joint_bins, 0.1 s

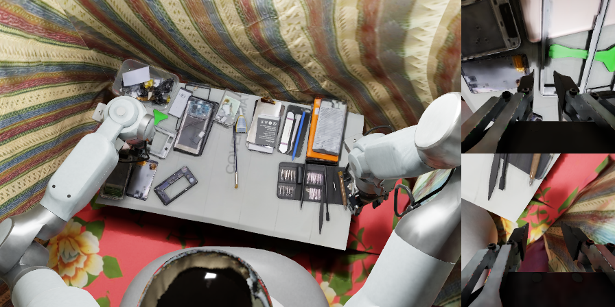R joints 58 69 -150 108 136 -27 5, 276 -345 105, -24 -17 -96, 43 -90 5, 44. L joints 31 -54 12 -88 -132 -10 -87, 434 228 33, 0 0 -100, 93 -38 0, 25. Camera 116 -24 1369, 23 2 -97, 3 -100 -1

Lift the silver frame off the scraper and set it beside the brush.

128 128 128 128 128 128 128 125 123 131 138 129 120 124 133 68
